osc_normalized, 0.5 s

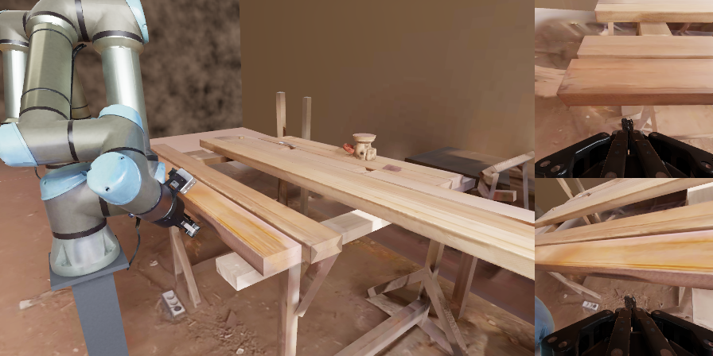R 226 -432 79, 57 46 -68, 32 -89 -33, 1. L 233 619 28, 65 -4 -76, -1 -100 4, 1. Camera -16 -1124 463, 52 78 -34, 83 -56 0

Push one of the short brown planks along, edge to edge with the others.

[0.097, 0.081, -0.120, 0.000, 0.000, 0.000, 1.00, 0.101, -0.005, -0.116, 0.000, 0.000, 0.000, 1.00]
